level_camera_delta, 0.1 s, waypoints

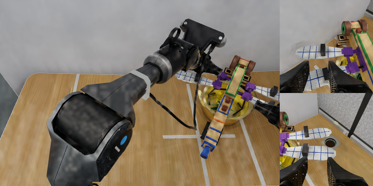R 378 472 287, 47 63 62, 80 -2 -60, 31. L 174 459 471, 45 67 59, 79 0 -61, 30. Camera 661, 0 80 60, 100 0 0

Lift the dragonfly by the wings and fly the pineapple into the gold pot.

R501499497501498500501 L497499499499500502501
